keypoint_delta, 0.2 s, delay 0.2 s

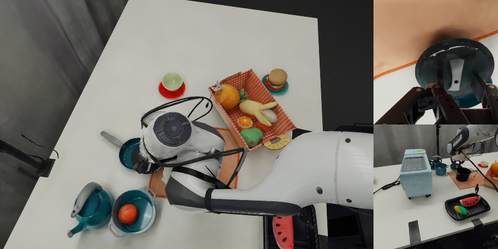R -125 721 258, -29 94 18, -56 -1 -83, 42. Camera 775, 0 89 46, 100 0 0

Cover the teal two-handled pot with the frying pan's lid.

R501501500498499499503500506
